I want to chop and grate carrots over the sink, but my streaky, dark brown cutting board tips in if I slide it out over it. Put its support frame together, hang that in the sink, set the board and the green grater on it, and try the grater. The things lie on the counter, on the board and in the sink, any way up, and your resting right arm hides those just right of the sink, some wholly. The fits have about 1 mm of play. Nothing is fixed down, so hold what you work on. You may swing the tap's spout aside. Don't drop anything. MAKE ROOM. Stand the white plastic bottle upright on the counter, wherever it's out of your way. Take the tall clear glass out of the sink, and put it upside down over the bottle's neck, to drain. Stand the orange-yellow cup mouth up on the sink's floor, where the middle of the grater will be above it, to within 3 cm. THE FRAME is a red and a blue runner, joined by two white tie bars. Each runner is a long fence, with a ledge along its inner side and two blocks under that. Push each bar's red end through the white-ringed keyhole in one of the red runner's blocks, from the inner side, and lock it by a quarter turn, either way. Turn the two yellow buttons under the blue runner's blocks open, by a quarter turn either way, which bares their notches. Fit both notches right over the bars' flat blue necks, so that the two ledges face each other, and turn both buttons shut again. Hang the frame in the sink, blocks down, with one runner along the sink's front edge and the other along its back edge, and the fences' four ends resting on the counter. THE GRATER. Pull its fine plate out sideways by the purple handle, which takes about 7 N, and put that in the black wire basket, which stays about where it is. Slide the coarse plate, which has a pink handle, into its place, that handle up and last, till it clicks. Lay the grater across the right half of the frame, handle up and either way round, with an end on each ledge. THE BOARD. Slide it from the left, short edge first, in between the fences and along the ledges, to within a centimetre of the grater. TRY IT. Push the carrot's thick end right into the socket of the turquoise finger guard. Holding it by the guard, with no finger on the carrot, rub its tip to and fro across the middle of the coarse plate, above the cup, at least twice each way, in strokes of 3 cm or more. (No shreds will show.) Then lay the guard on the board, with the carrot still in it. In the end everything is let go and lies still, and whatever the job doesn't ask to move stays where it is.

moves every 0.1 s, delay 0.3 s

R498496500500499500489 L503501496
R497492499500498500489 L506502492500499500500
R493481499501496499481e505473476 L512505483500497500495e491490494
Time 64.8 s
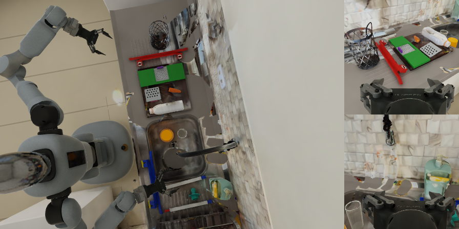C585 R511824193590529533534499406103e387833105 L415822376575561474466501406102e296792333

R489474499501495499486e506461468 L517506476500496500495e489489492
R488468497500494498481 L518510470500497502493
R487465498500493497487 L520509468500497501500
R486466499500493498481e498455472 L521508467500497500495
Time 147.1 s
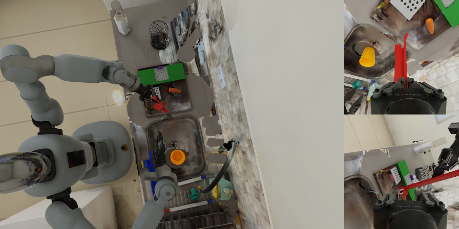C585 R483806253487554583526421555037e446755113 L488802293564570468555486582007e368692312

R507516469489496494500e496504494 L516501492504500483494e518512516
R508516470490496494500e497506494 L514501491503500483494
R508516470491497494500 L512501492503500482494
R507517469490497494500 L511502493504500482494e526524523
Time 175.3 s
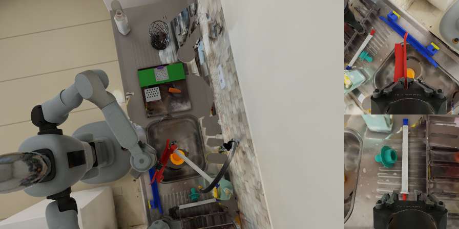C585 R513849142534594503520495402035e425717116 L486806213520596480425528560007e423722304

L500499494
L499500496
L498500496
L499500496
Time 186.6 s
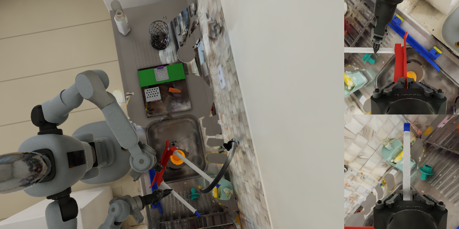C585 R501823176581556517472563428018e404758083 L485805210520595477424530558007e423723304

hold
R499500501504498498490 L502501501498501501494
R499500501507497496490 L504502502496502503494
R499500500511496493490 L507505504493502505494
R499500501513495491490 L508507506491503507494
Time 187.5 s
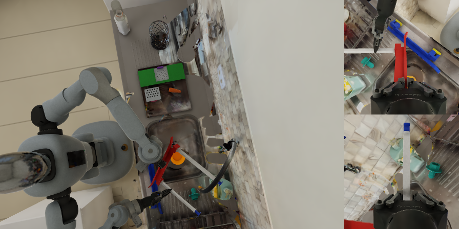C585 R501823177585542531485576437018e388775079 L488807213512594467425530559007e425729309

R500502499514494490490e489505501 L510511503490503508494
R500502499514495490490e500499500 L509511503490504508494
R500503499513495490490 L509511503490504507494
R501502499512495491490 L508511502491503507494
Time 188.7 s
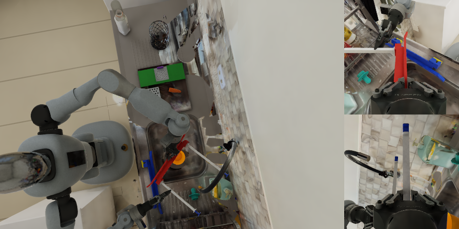C585 R501822177582490556525595480018e375794082 L495818217483577439425530559007e432751312

R502501499505498497490 L503502498497500502494e503497493
R501502499e492517508 L502501499
Re492513506 L501498499
L501499498
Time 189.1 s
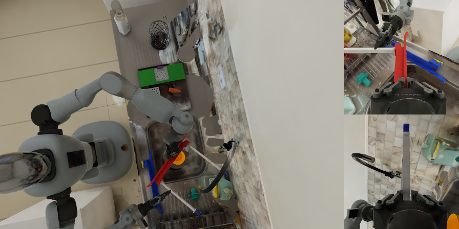C585 R501822177580481557530595488018e371805086 L496819217479574436425530559007e434753311

hold
hold
hold
hold
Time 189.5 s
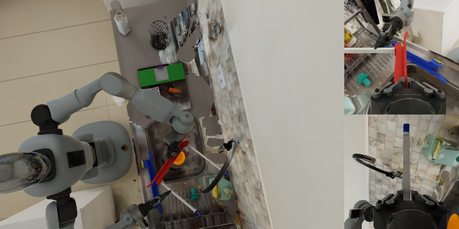C585 R501822177580480557531594489018e369809087 L496820217479574435425530558007e434752310

R500501501500500500519
R500501501500500500519
R500501500500500500517
R502499498500501500506 L499500502
R501500498 L499500502
R501500499
hold
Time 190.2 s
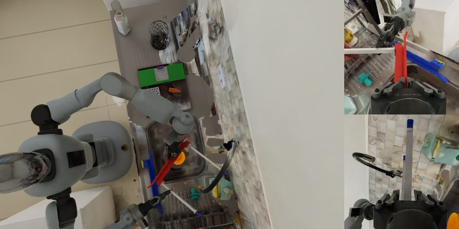C585 R501822178579480558531594490035e369809087 L497819216480573435424530558007e434752310

R497501497
R493501495
R486504491498500499500e482496501 L495502502500500502494
R482506488496500499500e477492500 L491505504500499503494
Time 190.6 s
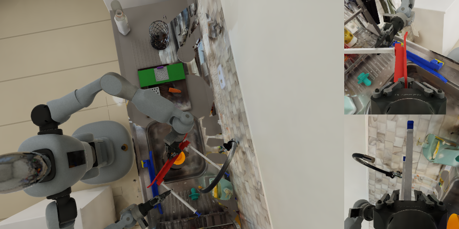C585 R501823177580480557531594489035e368809087 L497819216480574435424530558007e434752310

R481511485491502500506 L483510509500497506494
R481512487487503499506 L476515512499496509494e491498517
R482514489484503499510 L471517515500495510494e487497521
R483515489482503499507 L470517518501494510494
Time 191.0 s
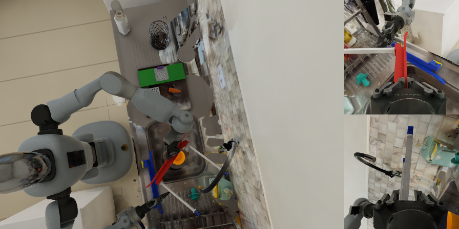C585 R496825173580482557532594484036e363806087 L495820218478573435423528557007e433752312

R484514489481503499510 L470511519500492508494
R484514489481503499507 L470510521501490507494
R484514489482504498510 L470508523501490506494
R483514489482504498507 L470507524501490506494
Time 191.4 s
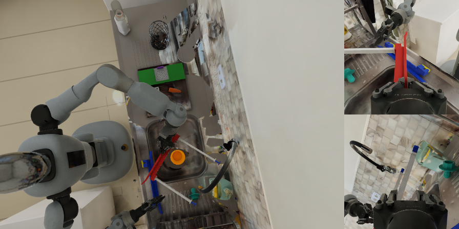C585 R489831167583495556532586461046e356796085 L485825224475569432415518550007e428752321

R483515489482504499510 L471507524501489505494
R484514488482504499507 L471506524500489505494
R484514489483504499505 L470506524500489505494
R484513489483503499500 L470506523501489505494
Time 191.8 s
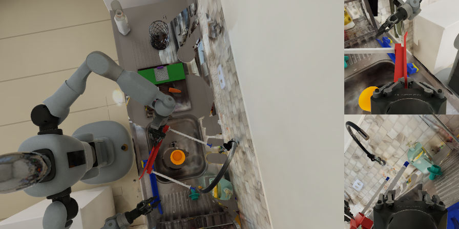C585 R483837162586508551531572437056e349789085 L475828234481568429407510535007e416751335

R484513489482503499500 L470505522501489504494
R484514488482504498500e492483501 L470505522500489504494
R484514489483504498500e494484501 L470506523500488504494
R483515490482503499500 L471507523500488504494
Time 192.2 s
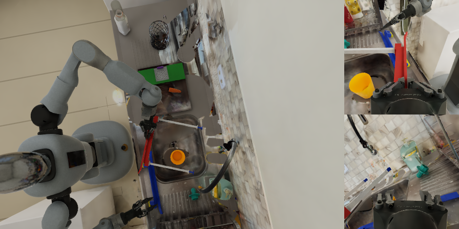C585 R477843156588519543528552419061e343783087 L465830245490568427402504518007e400752347

R484514491483503499500 L471506521500489504494
R486512492486503499500 L474506518500490504494
R489509495490503500500 L481505512500493502494
R491507496492502500500 L484505509499494502494
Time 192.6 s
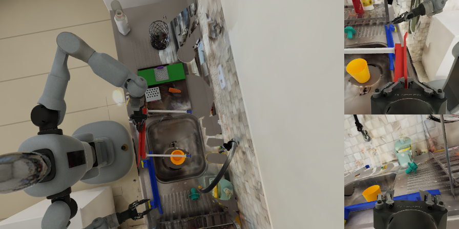C585 R471849151591526532525527407061e339778087 L455832255499568426400499500007e382755356

R492506497493501500500 L486505507499495502494
R493506496494501500500 L488506507499496502494
R494505498495501500500 L490505505500497502494
R495504499496501500500 L492505505500497502494
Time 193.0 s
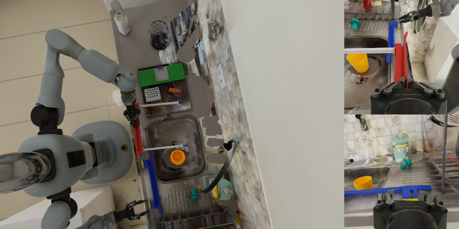C585 R467852148592530524521512403061e337777088 L448833261505567426401495489007e368760360

R497503500497501500500e503498498 L494503503
R498502500497501500500e503498498 L494504502500498501494
R497502501 L494504502
R496502501498500500500 L493504502499499501494
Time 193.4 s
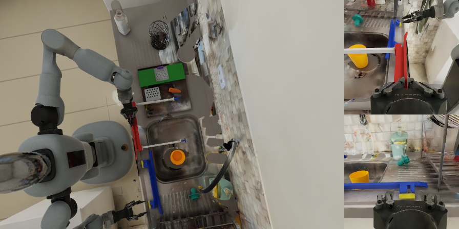C585 R465854146593531520520505402061e336776089 L445835263507567426402493484007e362762360

R497502499497500500500 L494504503499498501494
R497502499 L495504502
L496503500
L497502499
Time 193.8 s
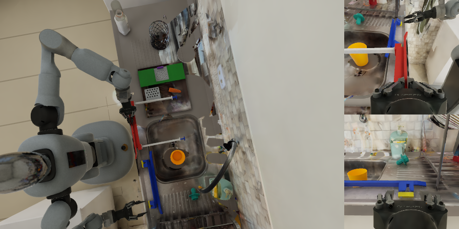C585 R464855145593532518519500402061e337776089 L444836265509566425402492481007e359764361

L498502500
L498502500
L498502500
L498502500
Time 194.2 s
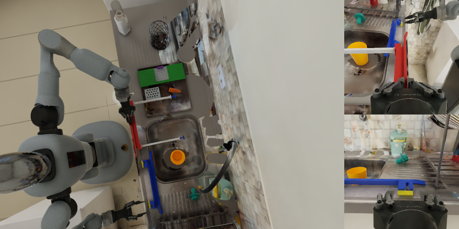C585 R464855145593532518519500402061e337776089 L443836265509566425402492481007e357765361

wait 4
R505502502
R510504503
R515506504499500500500
R515508501
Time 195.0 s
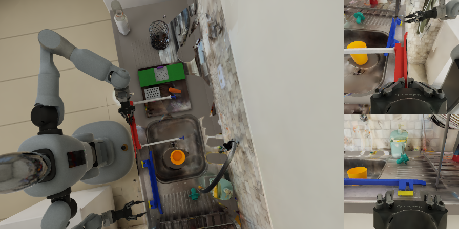C585 R464855145593532518519500402061e338777088 L443837265509566426402492481007e357765361

R513507500
R511507499
R509506498
R508506498
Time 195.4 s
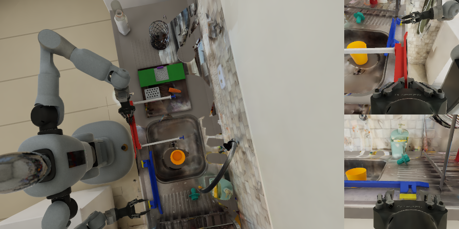C585 R469856148593532518519500402061e342781087 L442837265509566426402492481007e357765361

R508505498
R506505497
R506504497
R507505498
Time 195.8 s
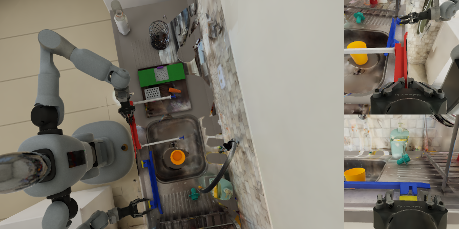C585 R472857148593532518519500402061e345783085 L442837265509566426402492481007e357765361

R506504498
R503504497499501500460
R501504496499501500460
R501503497499500500460
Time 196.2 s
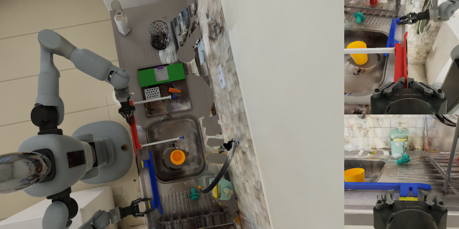C585 R474858149593532518519500402061e347785085 L442837265509566426402492481007e357765361

R501503497499500501460
R501503497499500501460
R500503497500500500460
R500503498
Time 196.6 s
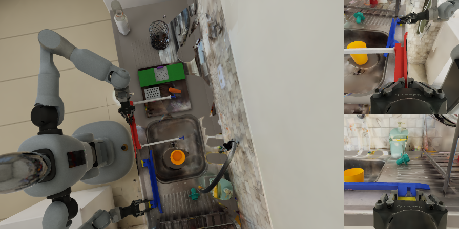C585 R475858148593531517518500402042e348785085 L442837265509566426402492481007e357765361

R500503498
R499502498
R499502499
R499502499
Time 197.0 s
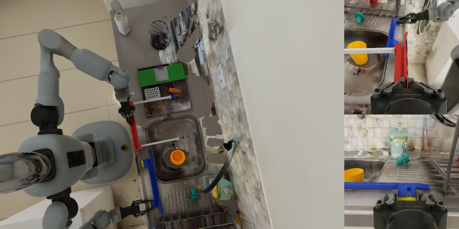C585 R475858148593531518519500402042e348785085 L442837265509566426402492481007e357765361

R499502499
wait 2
R499497499
R499492499
R499481500
R500469504
R501459508
R502455508
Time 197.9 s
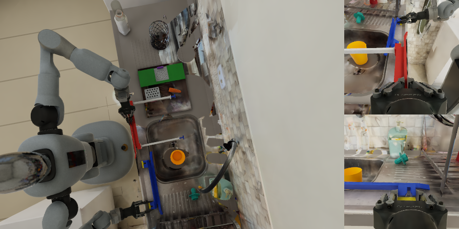C585 R474858146593533516518499402042e346784085 L442837265509566426402492481007e357765361

R505456508503500496490
R508457509505501493490e494495502
R513461512509501489490e506505498
R517465512512502486490
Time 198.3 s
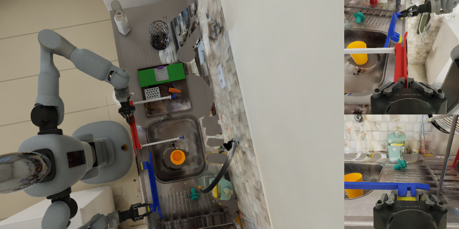C585 R474847146593534516517499401042e341779087 L442837265509566426402492481007e357765361

R520468514513503484490
R521471512512504483490
R522471517511502482490
R522471520510502481490
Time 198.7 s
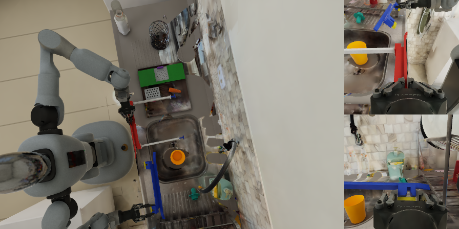C585 R480834148597518515514509401042e343782087 L442837265509566426402492481007e357765361

R521474524506500481490 L500500495
R520477527502499482490e503569528 L499501490
R514485528497497485490e492562532 L497503478
R508491530494495487490 L496504470
